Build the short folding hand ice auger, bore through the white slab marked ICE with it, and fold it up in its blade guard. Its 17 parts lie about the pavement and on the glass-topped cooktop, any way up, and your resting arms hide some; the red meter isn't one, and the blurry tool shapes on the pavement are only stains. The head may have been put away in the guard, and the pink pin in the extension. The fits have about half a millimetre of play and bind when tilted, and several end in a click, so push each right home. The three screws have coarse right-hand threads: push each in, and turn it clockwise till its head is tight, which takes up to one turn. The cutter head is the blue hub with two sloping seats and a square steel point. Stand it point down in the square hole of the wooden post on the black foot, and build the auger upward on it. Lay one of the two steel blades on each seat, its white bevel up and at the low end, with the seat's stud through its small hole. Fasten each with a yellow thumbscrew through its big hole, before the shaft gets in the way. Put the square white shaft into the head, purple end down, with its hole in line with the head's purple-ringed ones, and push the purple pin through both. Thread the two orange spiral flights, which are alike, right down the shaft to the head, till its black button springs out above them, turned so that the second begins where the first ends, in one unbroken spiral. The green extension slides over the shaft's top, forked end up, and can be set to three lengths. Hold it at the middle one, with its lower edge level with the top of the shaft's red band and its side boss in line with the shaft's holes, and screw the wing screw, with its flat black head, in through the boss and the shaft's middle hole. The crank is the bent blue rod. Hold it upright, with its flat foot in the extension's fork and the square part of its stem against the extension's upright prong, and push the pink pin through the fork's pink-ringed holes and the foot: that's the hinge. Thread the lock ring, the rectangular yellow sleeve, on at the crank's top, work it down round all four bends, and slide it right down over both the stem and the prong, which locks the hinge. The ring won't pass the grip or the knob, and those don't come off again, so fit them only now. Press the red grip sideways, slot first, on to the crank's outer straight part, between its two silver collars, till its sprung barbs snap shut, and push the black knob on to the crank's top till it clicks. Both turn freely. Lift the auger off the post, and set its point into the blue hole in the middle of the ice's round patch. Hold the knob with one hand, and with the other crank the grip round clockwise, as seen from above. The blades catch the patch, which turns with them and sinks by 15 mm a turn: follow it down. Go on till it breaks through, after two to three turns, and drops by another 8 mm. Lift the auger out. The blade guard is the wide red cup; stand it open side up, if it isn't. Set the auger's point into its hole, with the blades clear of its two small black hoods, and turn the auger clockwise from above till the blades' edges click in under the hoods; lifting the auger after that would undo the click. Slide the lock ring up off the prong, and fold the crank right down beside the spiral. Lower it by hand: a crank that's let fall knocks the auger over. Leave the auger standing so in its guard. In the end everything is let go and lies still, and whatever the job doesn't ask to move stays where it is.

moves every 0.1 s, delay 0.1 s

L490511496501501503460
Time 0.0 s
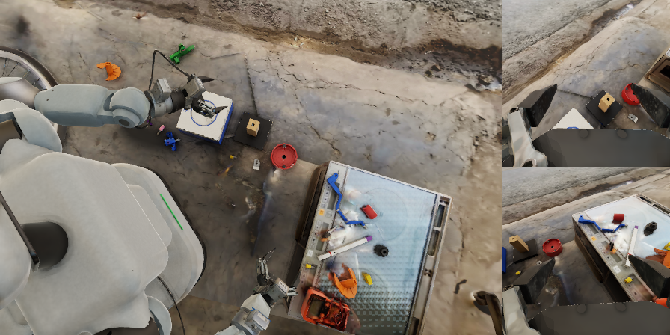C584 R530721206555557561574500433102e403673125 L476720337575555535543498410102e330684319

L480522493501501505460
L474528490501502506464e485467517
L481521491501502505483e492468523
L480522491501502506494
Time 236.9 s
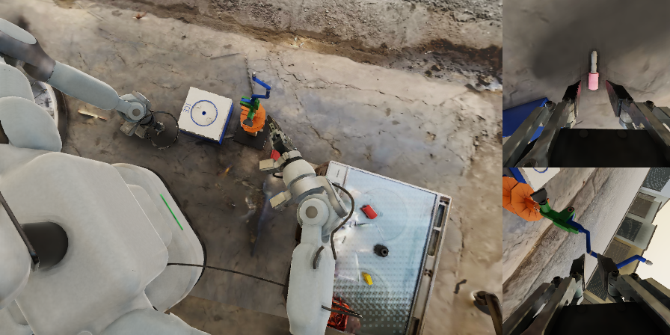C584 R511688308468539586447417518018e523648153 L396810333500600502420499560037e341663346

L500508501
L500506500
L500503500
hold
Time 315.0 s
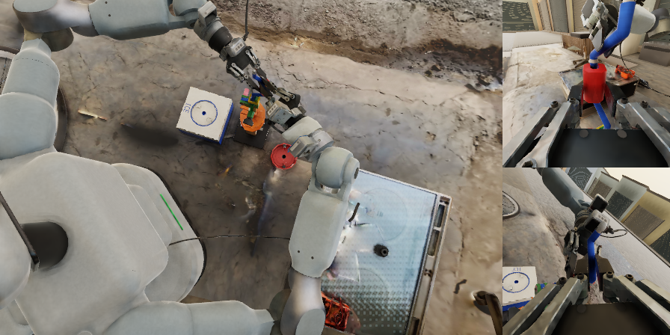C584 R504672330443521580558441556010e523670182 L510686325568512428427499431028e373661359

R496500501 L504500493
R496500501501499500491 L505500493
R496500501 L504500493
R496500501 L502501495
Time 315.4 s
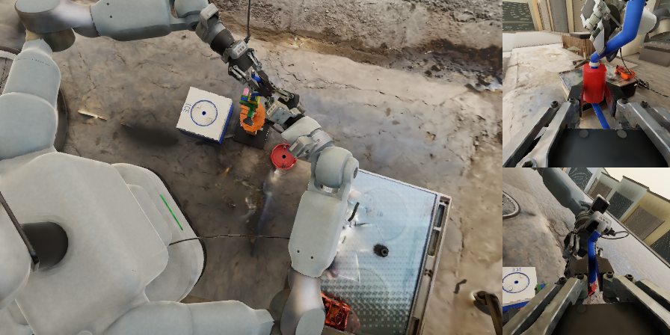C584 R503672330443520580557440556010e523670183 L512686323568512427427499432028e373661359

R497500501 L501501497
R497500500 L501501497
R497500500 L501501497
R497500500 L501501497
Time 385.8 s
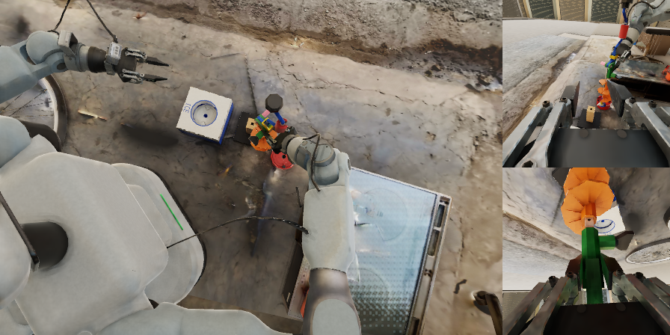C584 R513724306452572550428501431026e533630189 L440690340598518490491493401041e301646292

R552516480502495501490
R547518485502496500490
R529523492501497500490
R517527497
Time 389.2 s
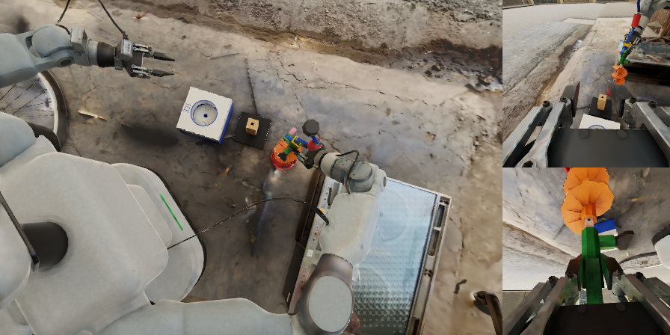C584 R534739297447571547434501425026e532642195 L443699349594533496495502400041e305635307

L522540513509502510500e533472561
L529543503508503509500e541480563
L535545494506503507500e548492562
L539546480504504503500e553505558
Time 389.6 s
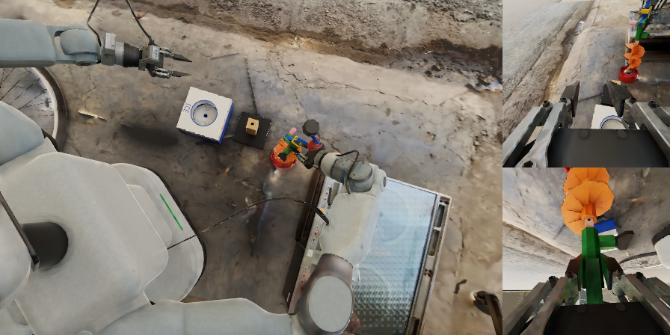C584 R534739297447571547434501425026e532642195 L453715354589545500492514401041e318626331

L540549469502503500500e556519552
L539549459498501499500e555533543
L536547450495499497500e551544532
L532542446494497496500e546552521
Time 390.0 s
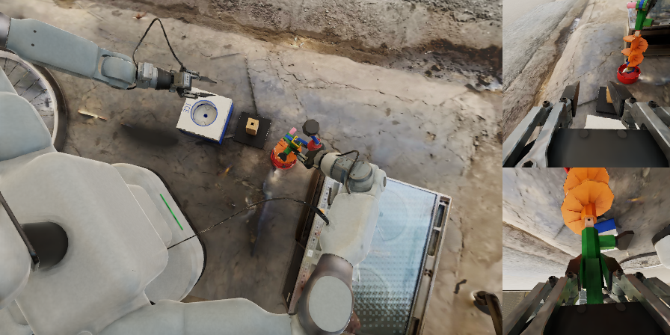C584 R534739297447571547434501425026e532642195 L471733342590544499492516402041e340634351

L525540443492496496500e539556511
L519533445490494496500e530557501
L512530451490492497500e523554493
L507524458491491497500e516548489
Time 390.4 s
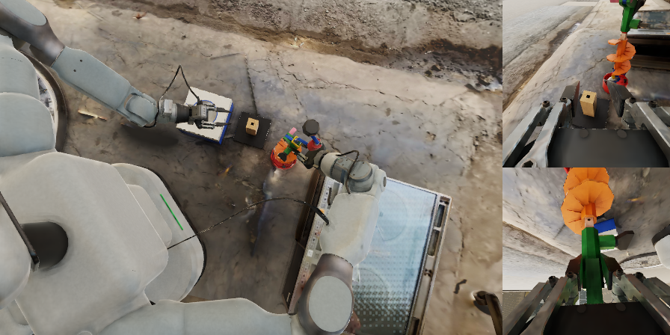C584 R534739297447571547434501425026e532642195 L482747321593538502501505400041e355656355

L503519465492492499500e511539487
L501514475494494500500e506528489
L501507486497497499500e503517493
L500504494e501507497
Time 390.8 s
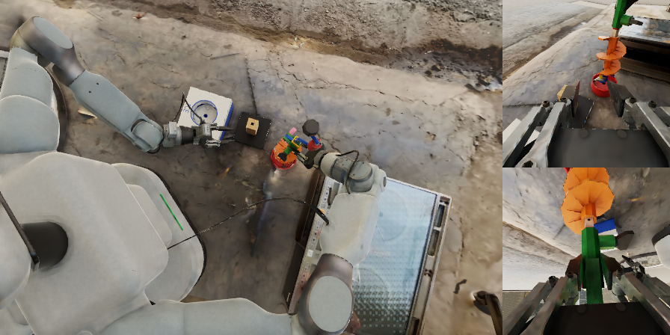C584 R534739297447571547434501425026e532642195 L483753308593536508511495401041e359670351

hold
hold
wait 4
L513519490500498502500
L527539480500496503500
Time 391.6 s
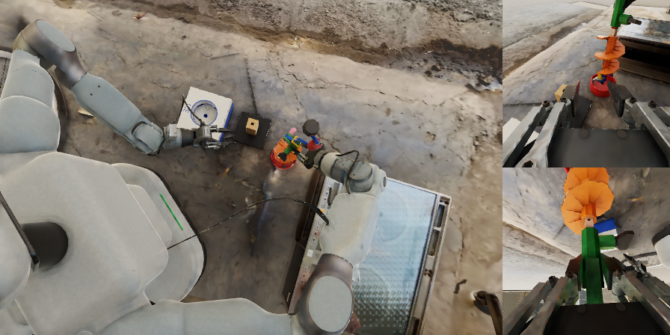C584 R534739297447571547434501425026e532642195 L484755307593536509512495401041e361674349

L533547473500496504500
L531550478501496505500
L531549478500496504500
L531550479500496504500
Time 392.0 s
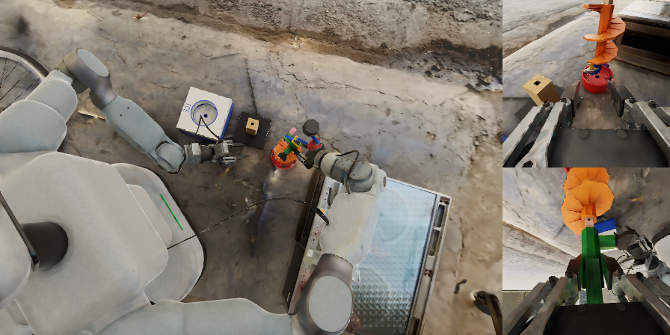C584 R534739297447571547434501425026e532642195 L497773296590541514517495402041e376692340

L531551480501496504500
L531551480502495504500
L517531490501497503500
L503511501
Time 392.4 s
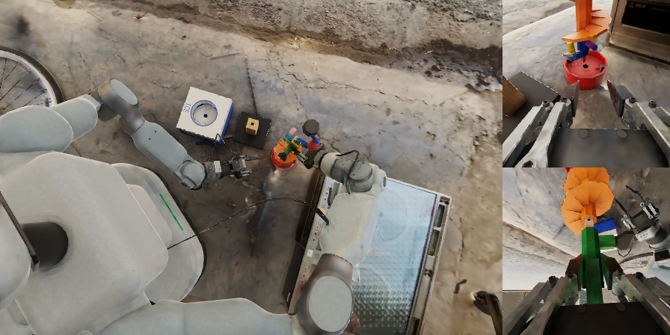C584 R534739297447571547434501425026e532642195 L510791286588545518522496403041e390705325

L498503508
L500501502
hold
hold
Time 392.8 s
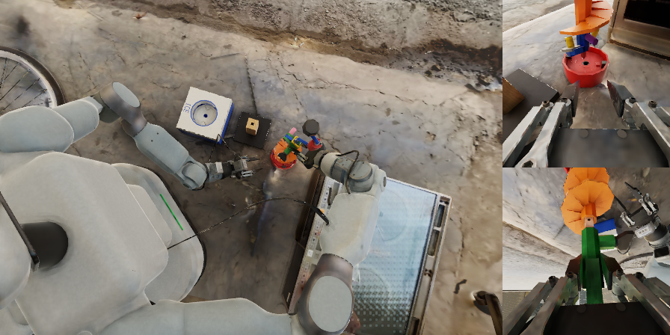C584 R534739297447571547434501425026e532642195 L510793287587546519523497403041e391706324

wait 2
R503505498
R505509496
R504510497
R500508499
R498507500
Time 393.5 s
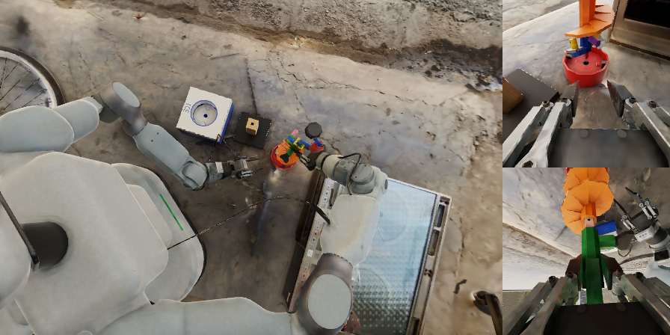C584 R537741296448571547434501425026e532643195 L510793287587546519523497403041e391706324

R497507500
R498508500
R498508500
R499509499
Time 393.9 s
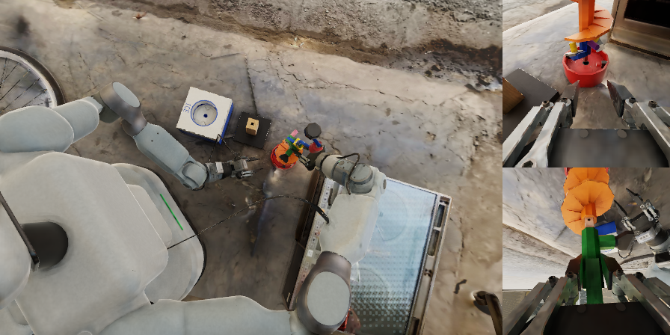C584 R536743296448571547434501425026e532644196 L510793287587546519523497403041e391706324

R499509499
R498509499
R498506500
R498504500
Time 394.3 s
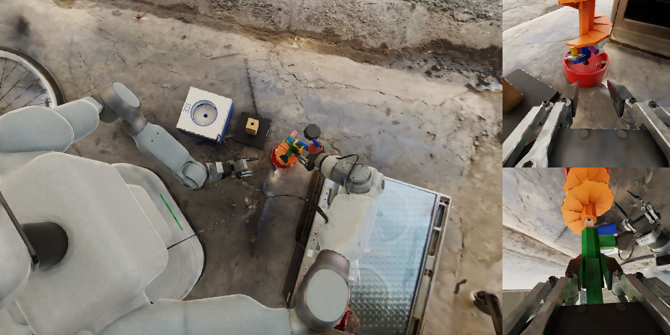C584 R536745296448571547434501425026e531646197 L510793287587546519523497403041e391706324

R498503500
R498503499
R498503499
R499502500
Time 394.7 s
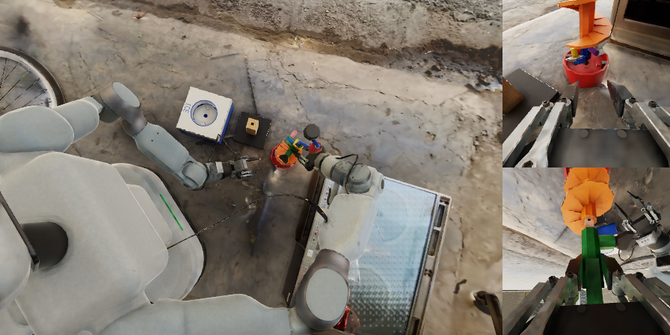C584 R536745296448571547434501425026e531646197 L510793287587546519523497403041e391706324

R499501500
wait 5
R499504499
R499507500
R500506500
R500505500
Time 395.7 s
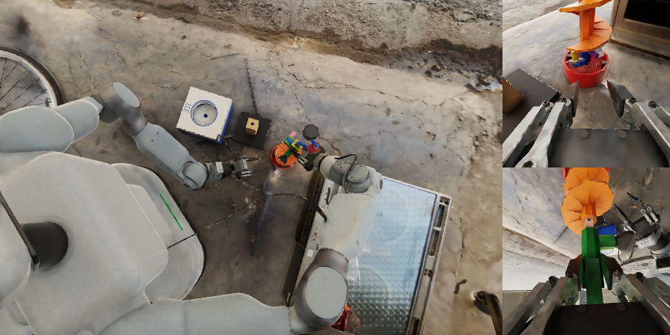C584 R536747296447571547434501425026e531647197 L510793287587546519523497403041e391706324

R501505500
R500505500
R500506500
R500507500
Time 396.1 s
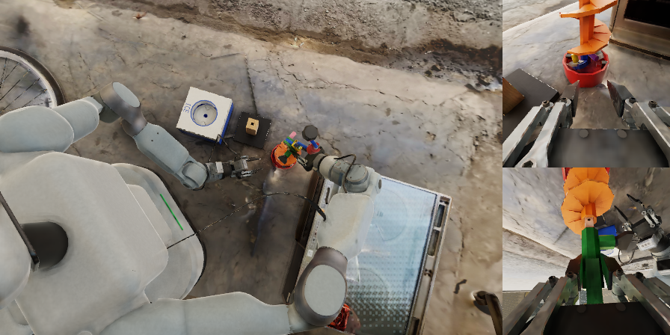C584 R536749296447571547434501425026e531648198 L510793287587546519523497403041e391706324

R500506500
R500503500
hold
hold
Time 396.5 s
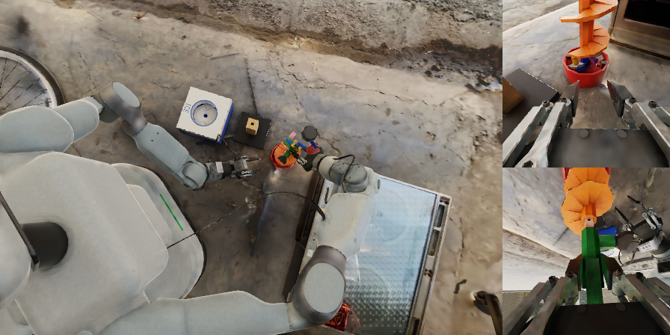C584 R536750296447571547434501425026e531649198 L510793287587546519523497403041e391706324

hold
R499503501500502499490
R498505502499505499490
R497506500499506499490
R497507498499504499490
R498507496498509499490
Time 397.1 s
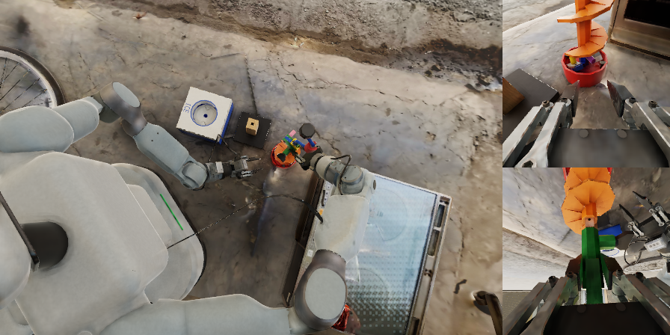C584 R535750298451571550430502429026e531648195 L510793287587546519523497403041e391706324

R500507496498516500490
R499506494499518500490
R498506493499517500490
R497506494498517500490
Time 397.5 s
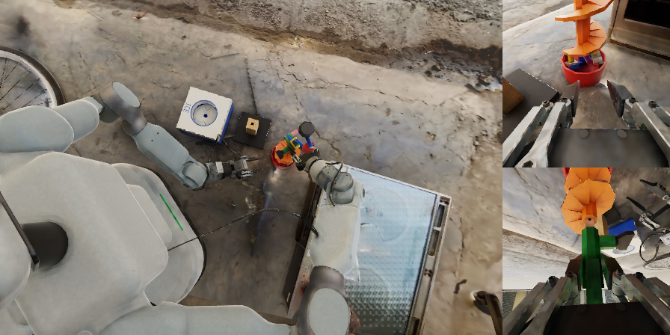C584 R536750299463571560416502446026e531646186 L510793287587546519523497403041e391706324

R498506494498517500490
R497506494498517500490
R497506493499517500490
R497506494499517500490
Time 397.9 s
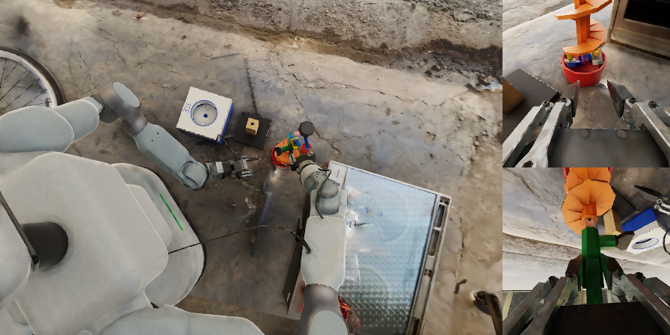C584 R536750299480571567405502470026e531645176 L510793287587546519523497403041e391706324

R497506494498517501490
R497506494498517501490
R496506494499517500490e493514484
R495506494499509500490e495512489
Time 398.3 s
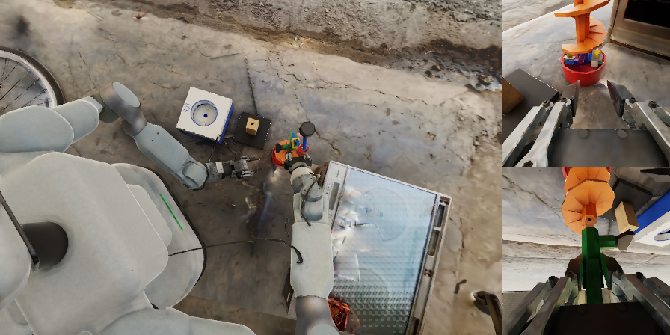C584 R537750299498571570400502496026e529647170 L510793287587546519523497403041e391706324

R494506494
R498506495
R498506495
R497506495
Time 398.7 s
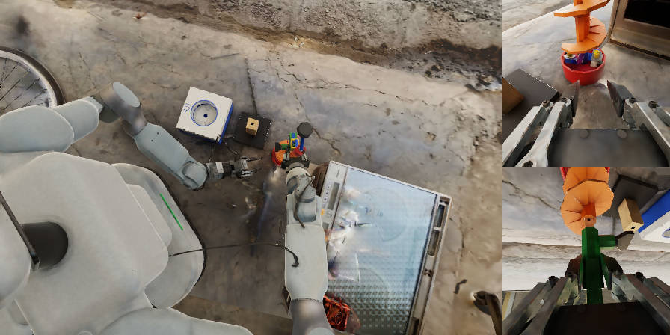C584 R536750299502571570400502501026e528650168 L510793287587546519523497403041e391706324

R497506495
R497506495
R497506495
R497506495
R498506495
R498506495
R498505495
R498505495
R498505496
R498505496
R498505496
R498505496
R498505496
R498505496
R498505496
R498505496
R499502498499500500515
R500499500500500500515
R500499501500500500512
R503495503
R503495503
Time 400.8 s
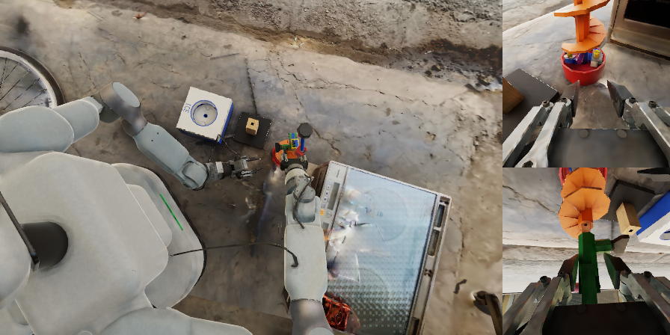C584 R535752298501572569400501501039e528650168 L510793287587546519523497403041e391706324

R503495504
R503495504
R503495504
R503495504
R503495504
R503496503
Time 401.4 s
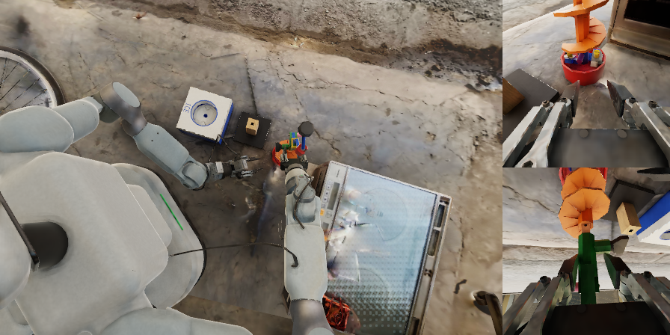C584 R535751298501572569400501501039e528650168 L510793287587546519523497403041e391706324

R502497502
R501498501
hold
hold
R502489491 L502477504501502498522
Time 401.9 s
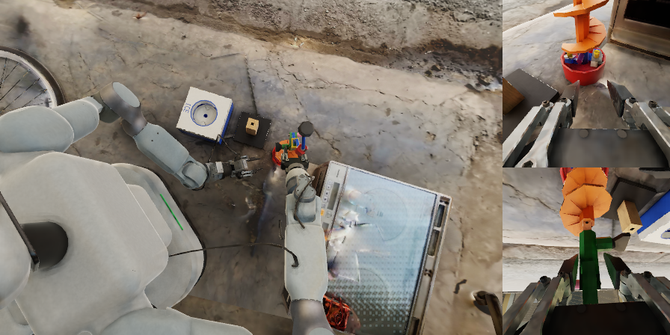C584 R536751298502572569400502501039e528649167 L510793287587546519523497403041e390705325

R504480482 L504455507501504495522
R505475476 L506443509501505493515
R500475477 L505443506501505494500
R498465467 L505442505501505494500
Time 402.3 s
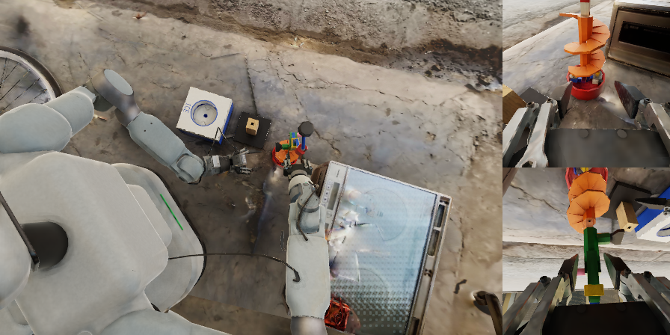C584 R537743291502572570400502501039e526645158 L511777290590540516518498402062e387699333

R498456457 L506441506501505493500
R500451453 L506441506501506493500
R497450455 L505442507501506493500
R504460458e466491455 L506442507501505493500
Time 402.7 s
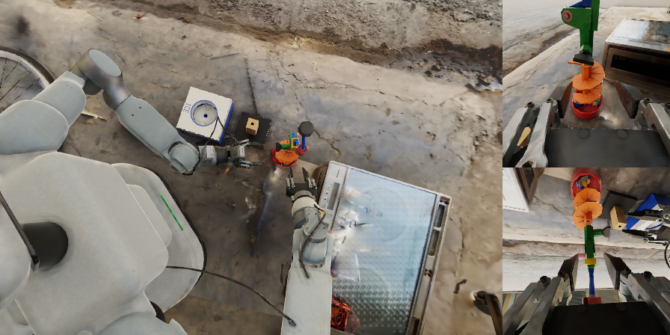C584 R537726273502572569400501501039e517637140 L513755293594532509510498401062e383690342

R511471460e468496464 L507444507501504494500
R514478459 L514453505501504495500
R514478459 L520462505501503496500
R510486476 L529474504
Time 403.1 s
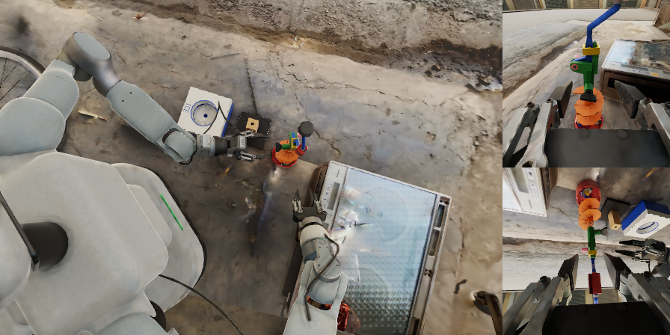C584 R540715256501572570400501500039e505634126 L517735295597526504504499400062e381683348

R505495493 L535483503
L523491501
L507496503
hold
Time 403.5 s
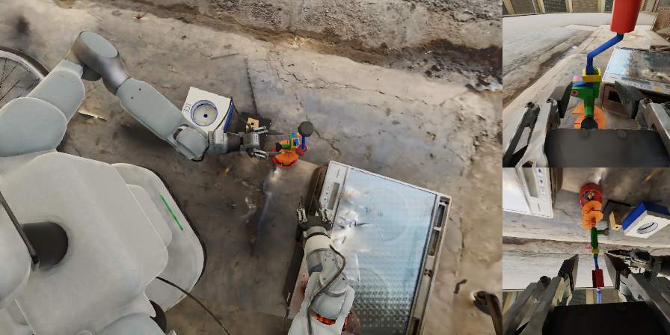C584 R542712252502572570400502501039e501633122 L527729296597524503503500400062e387683348

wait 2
L508504501500500500493
L515506501500500500493
L515504501500500500495
L512502503
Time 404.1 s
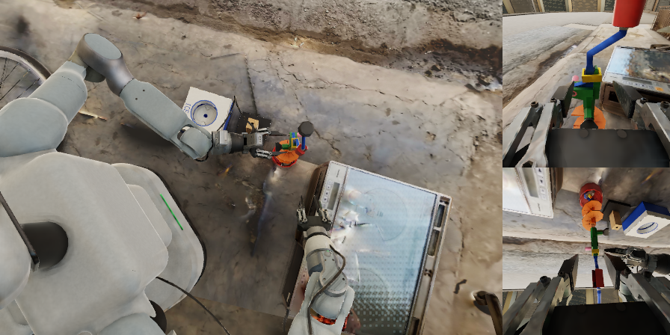C584 R542712252502572570400502501039e501633122 L530731296597524503503500400057e389684348

L511502502
L511501501
L508501501
L507501501
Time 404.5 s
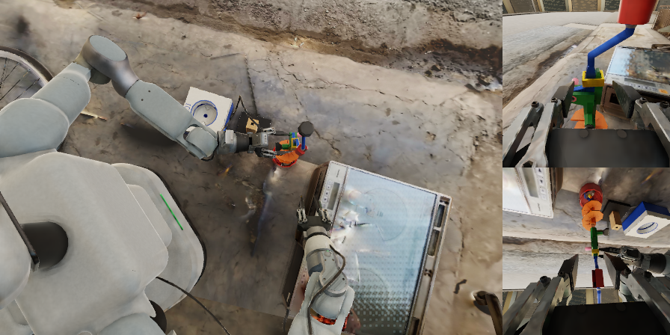C584 R542712252502572570400502501039e501633122 L534732297597524503503500400056e392685347

L507501501
L508500500
L508500501
L506500501
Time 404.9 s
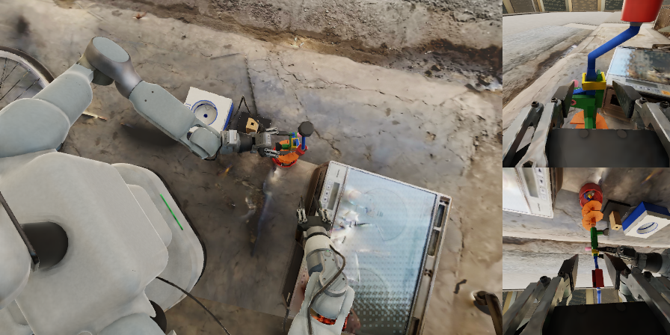C584 R542712252502572570400502501039e501633122 L536733297597524503503500400056e394685346

L503500501
hold
hold
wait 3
L501499500500500500460
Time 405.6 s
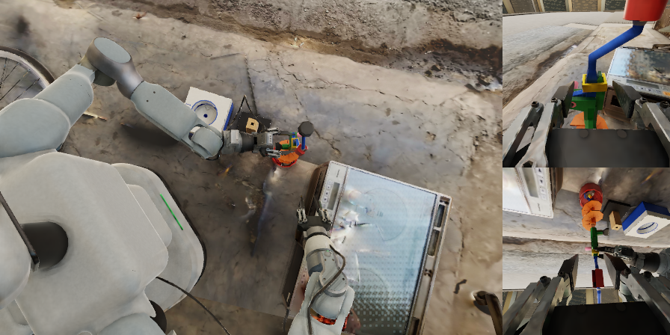C584 R542712252502572570400502501039e501633122 L537733297597524503503500400056e395686346

L501499500500500500460
L500500500500500500460
L500500500500499500468
L500500500500499500468
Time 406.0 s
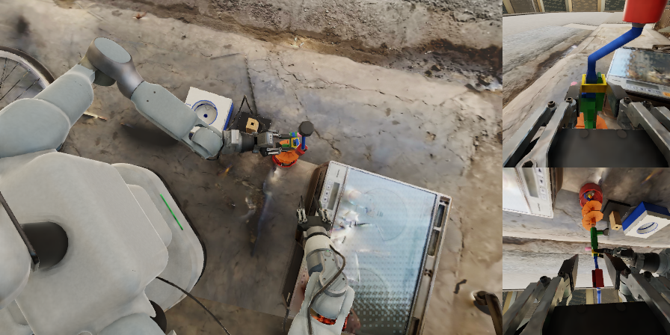C584 R542712252502572570400502501039e501633122 L538733297597524503503500400033e395686346

L499501499500500500468
L499501500
hold
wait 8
L500492500
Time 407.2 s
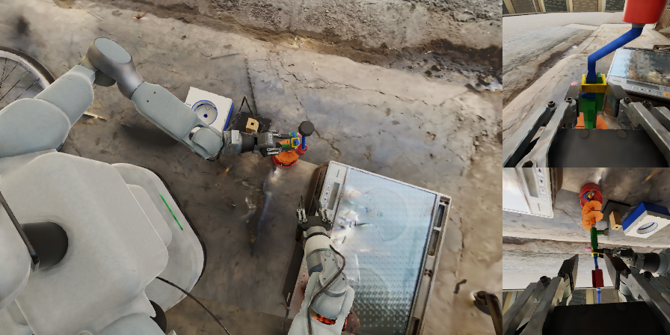C584 R542712252502572570400502501039e501633122 L538733297597524504504500400033e395686346

L500485500
L501479503502500500490
L502479506503500500490
L502481511505500500490
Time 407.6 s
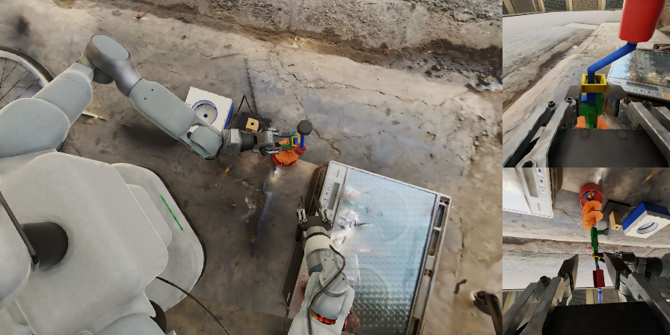C584 R542712252502572570400502501039e501633122 L537728298597525504503502400033e395684347

L501484513507500500490
L501485516506500499490
L501485516504500499490
L501489517500500500490
